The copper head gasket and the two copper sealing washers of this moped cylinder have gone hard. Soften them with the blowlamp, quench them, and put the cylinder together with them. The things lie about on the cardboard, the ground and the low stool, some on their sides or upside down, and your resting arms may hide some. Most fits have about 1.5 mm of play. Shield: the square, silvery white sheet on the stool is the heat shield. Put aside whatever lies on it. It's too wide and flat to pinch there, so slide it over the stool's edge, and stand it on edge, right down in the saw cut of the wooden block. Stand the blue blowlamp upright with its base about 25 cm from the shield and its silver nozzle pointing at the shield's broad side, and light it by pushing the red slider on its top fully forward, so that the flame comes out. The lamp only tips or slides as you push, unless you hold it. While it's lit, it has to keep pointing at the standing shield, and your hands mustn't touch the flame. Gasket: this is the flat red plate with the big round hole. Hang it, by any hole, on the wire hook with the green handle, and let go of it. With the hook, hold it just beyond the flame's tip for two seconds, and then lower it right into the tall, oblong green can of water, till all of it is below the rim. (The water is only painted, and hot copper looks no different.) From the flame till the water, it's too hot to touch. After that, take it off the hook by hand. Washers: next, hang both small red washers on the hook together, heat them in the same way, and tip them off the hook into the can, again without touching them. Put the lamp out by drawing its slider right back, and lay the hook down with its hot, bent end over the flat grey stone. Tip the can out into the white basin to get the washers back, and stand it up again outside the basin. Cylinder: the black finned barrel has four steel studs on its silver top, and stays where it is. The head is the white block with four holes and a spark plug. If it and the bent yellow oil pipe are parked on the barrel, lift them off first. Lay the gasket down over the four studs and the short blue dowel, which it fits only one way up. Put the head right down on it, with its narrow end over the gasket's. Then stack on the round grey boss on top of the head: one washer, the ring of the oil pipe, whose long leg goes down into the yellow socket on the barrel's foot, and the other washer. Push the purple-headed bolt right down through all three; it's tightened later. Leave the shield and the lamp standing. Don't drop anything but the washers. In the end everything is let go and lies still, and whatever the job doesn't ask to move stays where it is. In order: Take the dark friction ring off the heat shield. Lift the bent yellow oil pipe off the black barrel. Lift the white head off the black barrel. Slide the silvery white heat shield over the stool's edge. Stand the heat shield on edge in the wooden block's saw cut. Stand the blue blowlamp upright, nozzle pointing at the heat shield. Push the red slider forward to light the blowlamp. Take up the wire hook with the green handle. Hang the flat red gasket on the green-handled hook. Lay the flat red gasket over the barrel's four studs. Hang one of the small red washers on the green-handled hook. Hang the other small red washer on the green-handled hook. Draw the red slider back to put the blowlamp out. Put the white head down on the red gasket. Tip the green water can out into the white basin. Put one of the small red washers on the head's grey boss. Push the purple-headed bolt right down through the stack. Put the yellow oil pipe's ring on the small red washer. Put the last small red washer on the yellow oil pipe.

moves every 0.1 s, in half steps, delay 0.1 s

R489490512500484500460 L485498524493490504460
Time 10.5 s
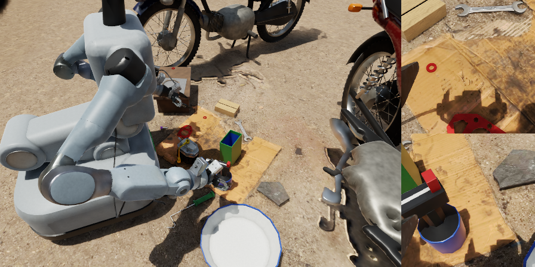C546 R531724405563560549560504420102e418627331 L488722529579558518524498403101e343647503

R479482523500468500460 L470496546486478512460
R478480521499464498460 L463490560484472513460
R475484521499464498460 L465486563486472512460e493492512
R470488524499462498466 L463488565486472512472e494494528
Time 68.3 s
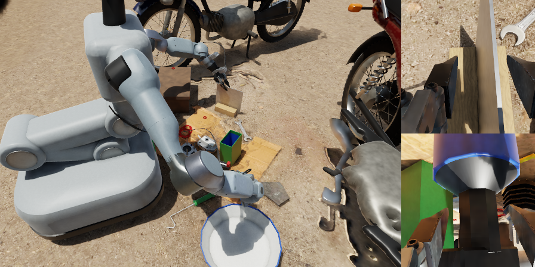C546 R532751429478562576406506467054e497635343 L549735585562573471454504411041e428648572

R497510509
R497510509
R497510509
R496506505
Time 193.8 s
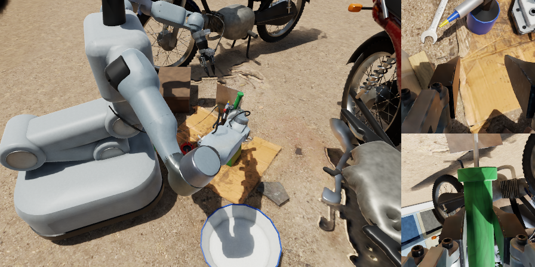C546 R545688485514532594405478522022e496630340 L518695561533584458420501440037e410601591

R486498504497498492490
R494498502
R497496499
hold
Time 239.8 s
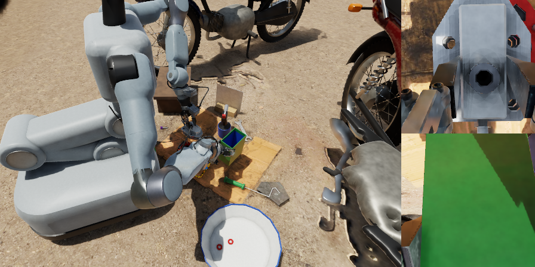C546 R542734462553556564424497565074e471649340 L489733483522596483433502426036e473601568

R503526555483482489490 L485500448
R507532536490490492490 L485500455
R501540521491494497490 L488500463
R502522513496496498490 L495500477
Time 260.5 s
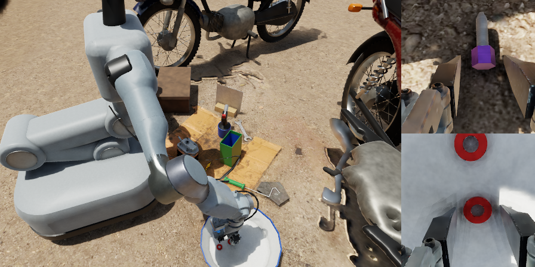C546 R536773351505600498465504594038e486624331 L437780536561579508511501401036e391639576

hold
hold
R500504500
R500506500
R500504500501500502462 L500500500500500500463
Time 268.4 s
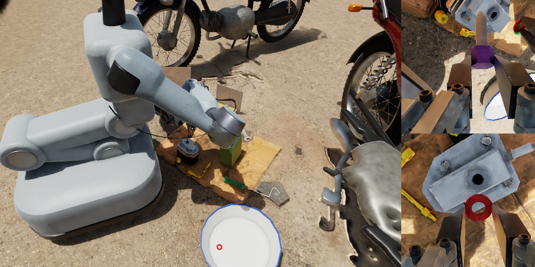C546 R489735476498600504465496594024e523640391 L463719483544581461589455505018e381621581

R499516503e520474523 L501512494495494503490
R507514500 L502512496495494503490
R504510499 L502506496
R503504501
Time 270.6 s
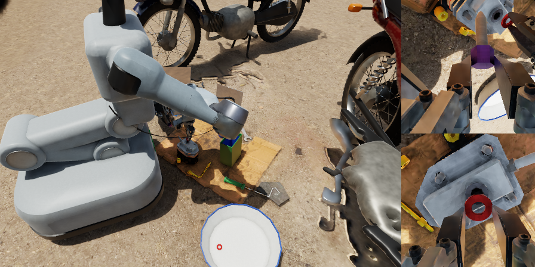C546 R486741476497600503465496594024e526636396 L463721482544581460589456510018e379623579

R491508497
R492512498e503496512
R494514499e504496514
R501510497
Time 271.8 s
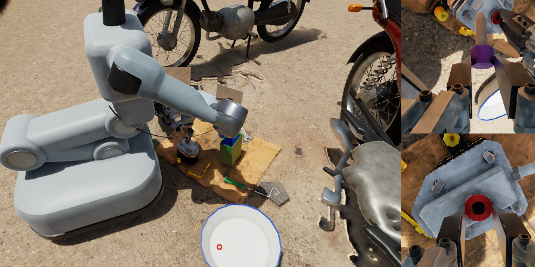C546 R485745476497600503466496594024e527637398 L463721482544581460589457510018e379623579

hold
R500500500498500501514
R500500500498500501512
R501498502500500500510
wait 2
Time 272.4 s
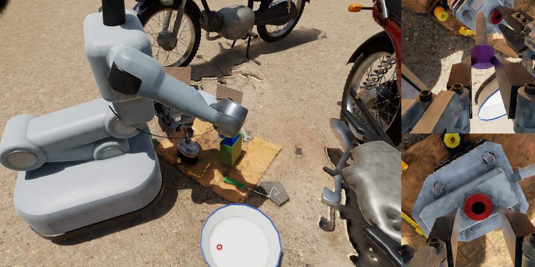C546 R485745476496600502465496594034e527636398 L463721482544581460589457510018e379623579

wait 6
R502466499
R505432497
R511428491508494495491
R513440480514488488491
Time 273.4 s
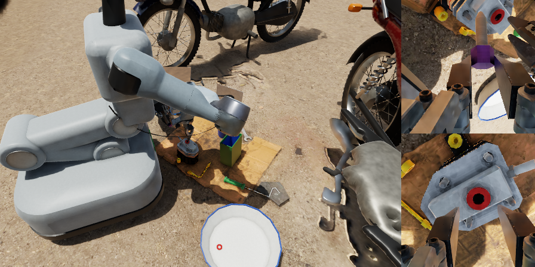C546 R486735475498600505464495593033e528632394 L463721482544581460589457510019e379623579

R510468460517484486494
R509490451520480487500
R509518437516480487500
R509532437516480487500
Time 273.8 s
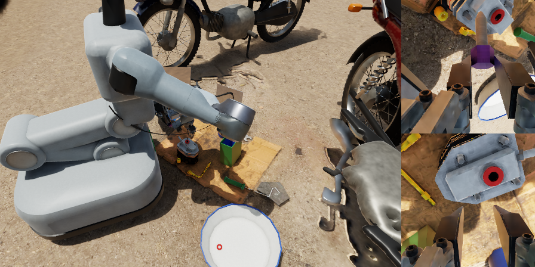C546 R492732466509597522449486585027e527625378 L463721482544581460589457510019e379623579

R508540435514482488500
R506544432514484488500
R505548435512484490500
R507552433511486491500
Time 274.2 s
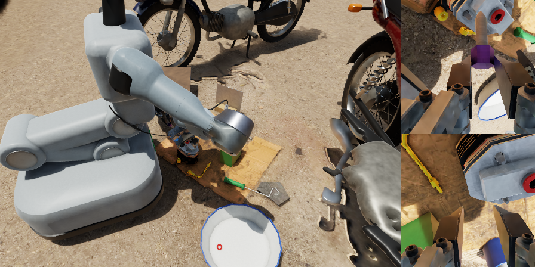C546 R494738457515593534438482576027e523622365 L463721482544581460589457510019e379623579

R514554438512486490500
R512556435512486490500
R513558436512486490500
R512560437511488491500
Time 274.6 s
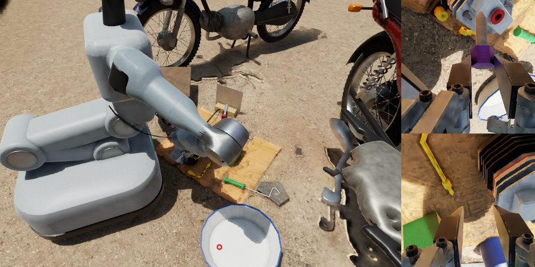C546 R498748448518586547428479566027e517621355 L463721482544581460589457510019e379623579

R513564444510488489500e471518474
R513566446511486488500e474526481
R513570454512488490500
R513572461510488489500
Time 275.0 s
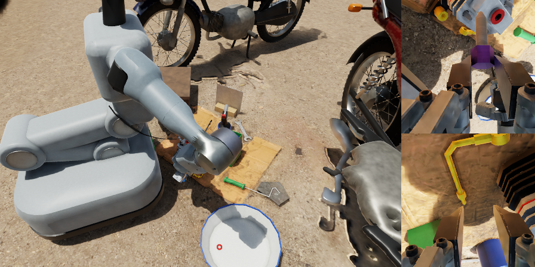C546 R501759440520579558420479556027e513624352 L463721482544581460589457510019e379623579

R504550473504492495500
R502544489501496497500
R506542506502498496500
R505542508503496498500e485538510
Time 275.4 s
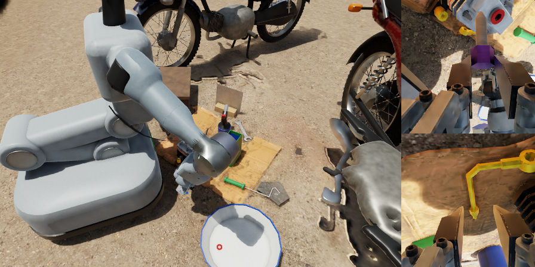C546 R502768439520576562417480552027e512630354 L463721482544581460589457510019e379623579

R506526501e483522497
R506522501
R503520505
R502518511
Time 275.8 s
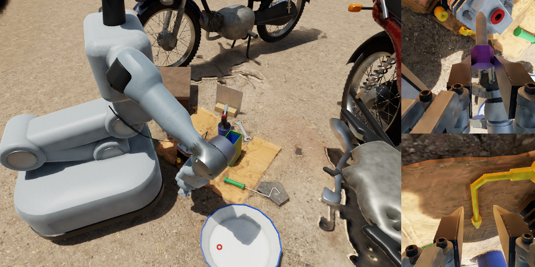C546 R503773440520576562416480551027e510635356 L463721482544581460589457510019e379623579

R503516508
R500514507e488516500
R500514507e486516497
R502514506
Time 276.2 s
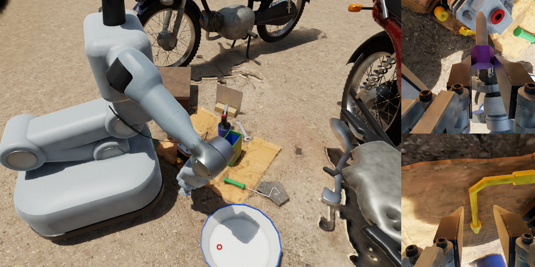C546 R504775443520575563416480551027e510637357 L463721482544581460589457510019e379623579

R502514503
R499508503
R499504498
R499504498
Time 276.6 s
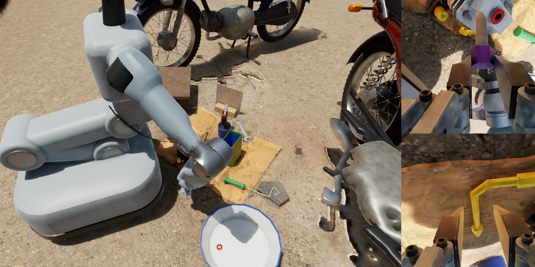C546 R504776443520576562416480551027e509639358 L463721482544581460589457510019e379623579

R499504498
R497502499
R496502498
R496502498
R496502498
R496502498
R497502499
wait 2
R498508501499498498500
R501512504498498494500
R501512504498498494500
R499512503498498497500
R502512503498498497500
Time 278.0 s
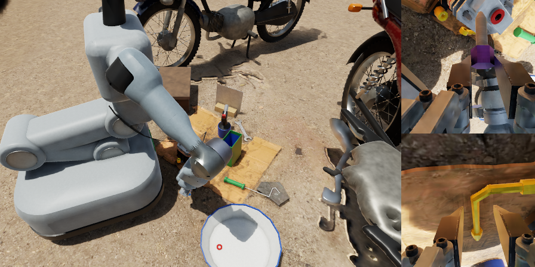C546 R505778444522576562415484550027e509641359 L463721482544581460589457510019e379623579

R501510502e490510499
R498508501e488508493
R502506499
R500500500
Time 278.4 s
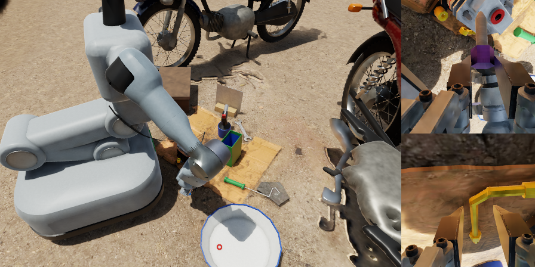C546 R505779446522575562414484549027e508642360 L463721482544581460589457510019e379623579

R500500500
hold
hold
R502500499500500500474
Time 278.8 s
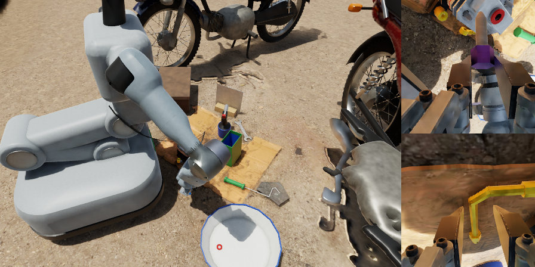C546 R504779446522576562414485549027e508642360 L463721482544581460589457510019e379623579

R502500499500500500474
R500500500502500499483
R502500499502500499495
R502500499500500500495
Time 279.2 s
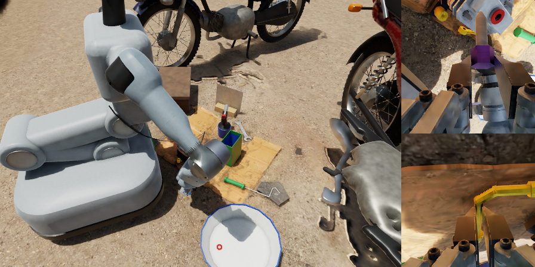C546 R504779446522575562414485549006e508642359 L463721482544581460589457510019e379623579

R500500500500500500495
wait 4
R502466499
R501432497
R496402493498508511495
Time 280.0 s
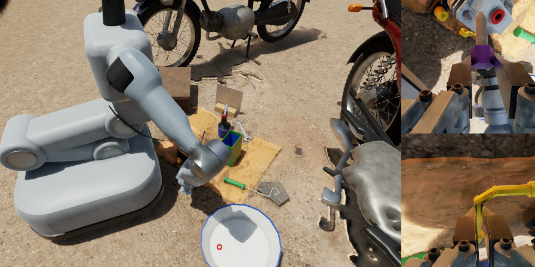C546 R505773445522576562414485549006e508637356 L463721482544581460589457510019e379623579

R486390490497514521495
R485396488496518524495
R484412487494520528495e472434439
R484418487494522530495e466442444
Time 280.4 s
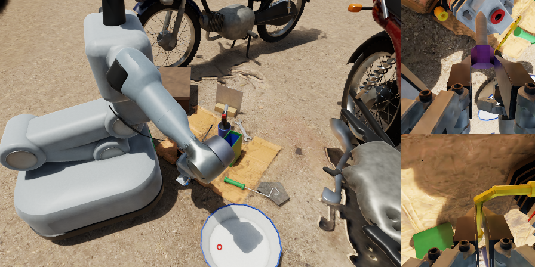C546 R501755439515583554425474561006e506622344 L463721482544581460589457510019e379623579

R490420488494524528495
R488424489496522527495
R486428490496520527495
R486436493493522526495
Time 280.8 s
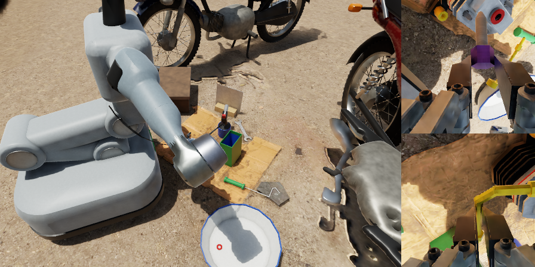C546 R497741435505588547444463574006e500612335 L463721482544581460589457510019e379623579

R486442497493522526495
R482446502496520527495
R481452500493522526495
R479456501493522526495
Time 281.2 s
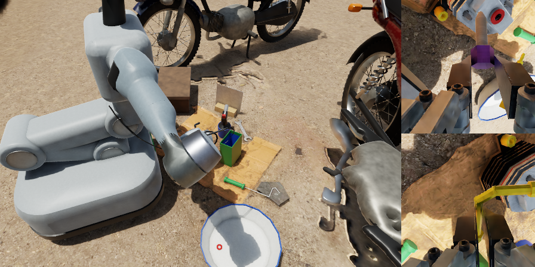C546 R491730433492591541469458585006e496606331 L463721482544581460589457510019e379623579

R479456504494522528495
R480460506493522526495
R481462508495522525495
R479464511496522527495
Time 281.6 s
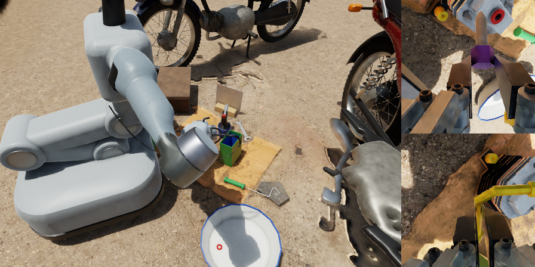C546 R486723434480590539490458590006e495604331 L463721482544581460589457510019e379623579

R480468513494522528495
R480470518494520528495
R482472519494520528495
R484478523493522526495e505514504
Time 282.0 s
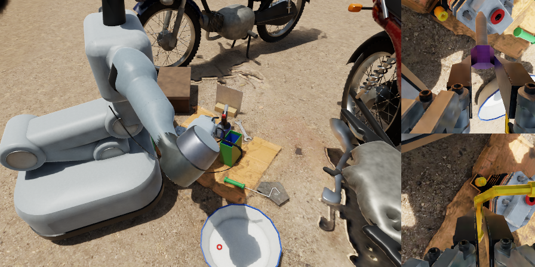C546 R480717436467586539514463592006e496604331 L463721482544581460589457510019e379623579

R486480526495522525495e506518506
R479484530496522527495
R482488531494524528495
R481492534494522528495
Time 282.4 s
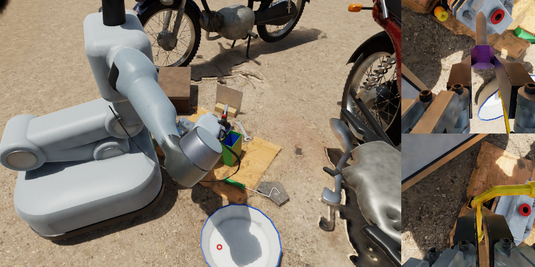C546 R475713443457579543537472589006e498608333 L463721482544581460589457510019e379623579

R485498536496520527495
R487514539496520527495
R492530543494522528495
R499548539496518524495
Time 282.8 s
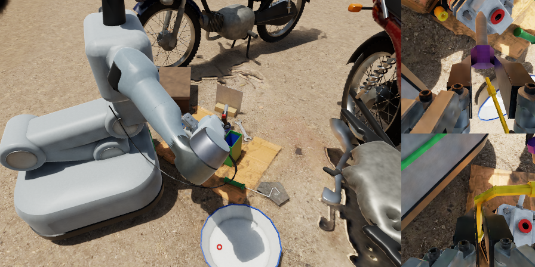C546 R472714452448571548555484582006e504614339 L463721482544581460589457510019e379623579

R505562533497514521495
R504566528496514519495
R505568530496514519495e511562538
R503542515498508511495e501542521
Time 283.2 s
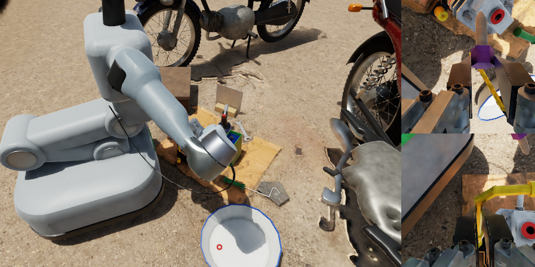C546 R472726459443563552564494577006e509623347 L463721482544581460589457510019e379623579

R504538514498506508495
R505540518499506510495
R504542517498506508495
R504526507498504504495
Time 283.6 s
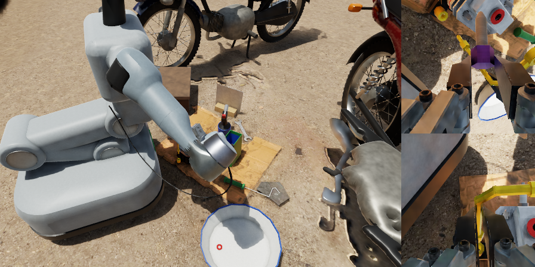C546 R473733462441560554567499574006e510630351 L463721482544581460589457510019e379623579

R501522504
R501522504
R499524503501502502495
R498520501
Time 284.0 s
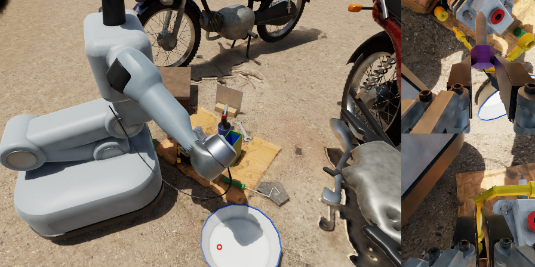C546 R473737463441559555568499573006e510633354 L463721482544581460589457510019e379623579

R496518498
R497516499
R497518499
R498518501
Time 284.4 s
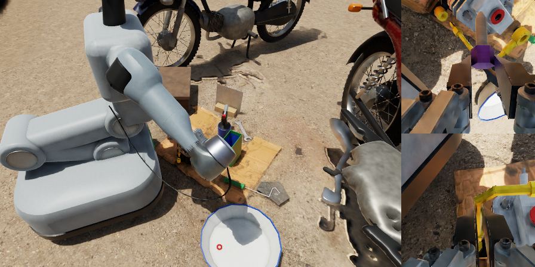C546 R473740464441559555568499573006e510635355 L463721482544581460589457510019e379623579

R497512499
R499506498e493508497
hold
hold
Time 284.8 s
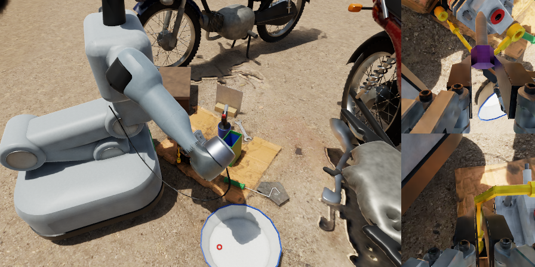C546 R472741464441559555568500573006e509636356 L463721482544581460589457510019e379623579

hold
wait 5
R498506501497502502495
R497510499
R497510502499502503495
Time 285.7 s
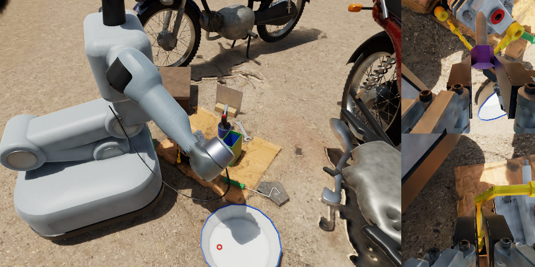C546 R473743463441560555569501572006e509637356 L463721482544581460589457510019e379623579

R497508502
R496508505
R496508505
R495508503
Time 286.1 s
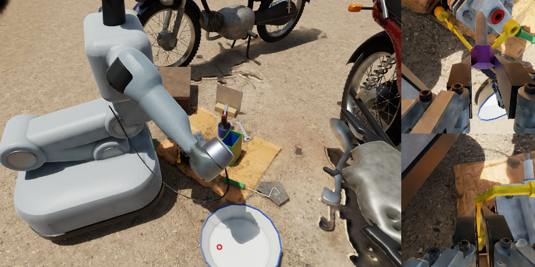C546 R473744463441559555569502572006e509638357 L463721482544581460589457510019e379623579

R497508502
R495508503
R495508503
R494508502
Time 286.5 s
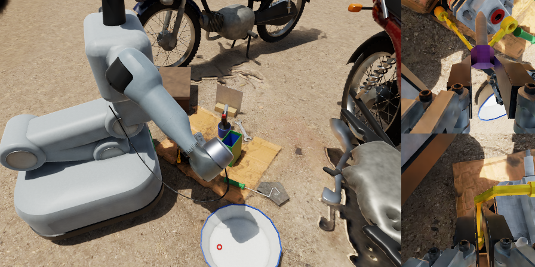C546 R473746464441559555570502572006e509639358 L463721482544581460589457510019e379623579

R496510501
R497512499
R498510501
R498510501
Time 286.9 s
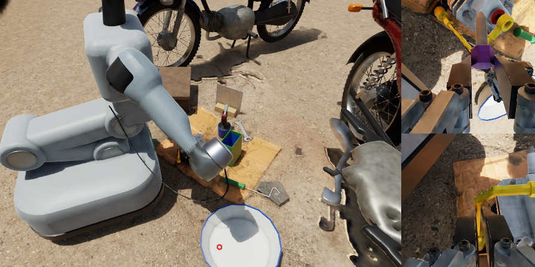C546 R472748464441559555569502572006e509640358 L463721482544581460589457510019e379623579

R498510501
R498510501
R498506501
hold
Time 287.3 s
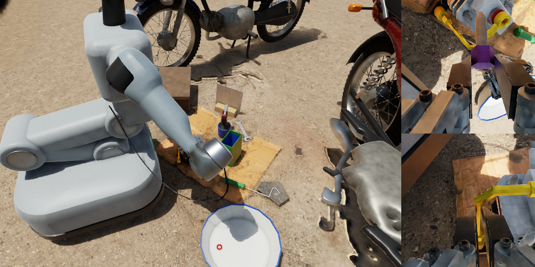C546 R472749464441559555569502572006e509641359 L463721482544581460589457510019e379623579

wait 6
R497500502
R497500502
R497498502
hold
hold
hold
hold
R498498501500500500515
R498498501500500500515
R500500500500500500512
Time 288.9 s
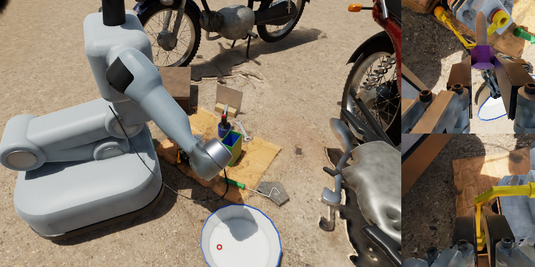C546 R472749464441559555569502572016e509641359 L463721482544581460589457510019e379623579

hold
hold
hold
hold
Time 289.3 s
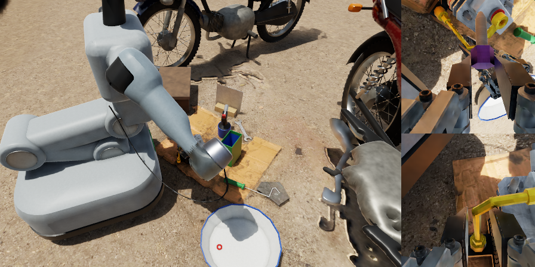C546 R472749464441559555569502572019e509640358 L463721482544581460589457510019e379623579

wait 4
R515484486
R531470470
R544460462
R544458464501500497500
R538462456497494492518
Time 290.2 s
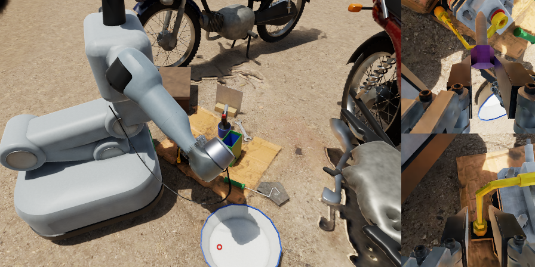C546 R478743456441560554569502572019e509634353 L463721482544581460589457510019e379623579

R534466449496490486518
R530470447495486482512
R525472443495484482500
R522478443495484482500e478466462
